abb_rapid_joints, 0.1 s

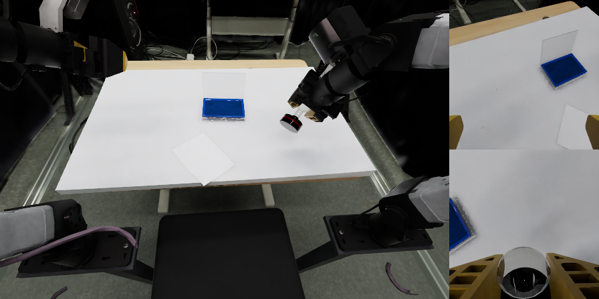R joints 28 74 51 -40 8 63, 277 -185 114, 44 10 -89, -51 -79 -34, 32. L joints 8 62 54 -36 38 18, 307 254 233, 66 -51 -55, -52 -84 17, 94. Camera -100 48 462, 59 -7 -80, -7 -100 3
T_ROB_R: MoveAbsJ [28.2,74.4,50.7,-40.3,7.7,62.6], vmax, fine, tool0;
T_ROB_R: g_MoveTo 32.1;
T_ROB_L: MoveAbsJ [8.1,61.6,53.6,-35.8,37.5,18.3], vmax, fine, tool0;
T_ROB_L: g_MoveTo 94.0;

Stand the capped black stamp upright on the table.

T_ROB_R: MoveAbsJ [33.4,71.1,42.5,-28.0,21.3,53.4], vmax, fine, tool0;
T_ROB_R: g_MoveTo 0.0;
